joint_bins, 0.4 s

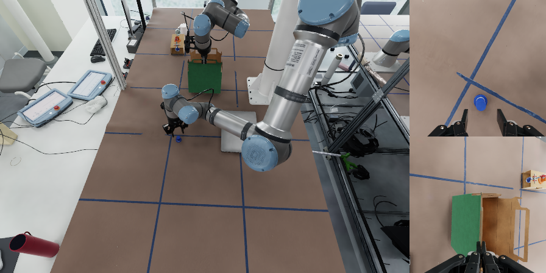R joints 28 -12 78 -140 98 64, 421 34 268, 0 -44 -90, -1 -90 44, 4. L joints -53 -110 -88 -105 -125 14, 558 420 67, 0 0 -100, -89 -46 0, 55. Camera 378 1109 1013, 2 -58 -82, -100 -4 -1

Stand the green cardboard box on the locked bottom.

125 137 110 129 124 131 1 128 128 128 128 128 128 159
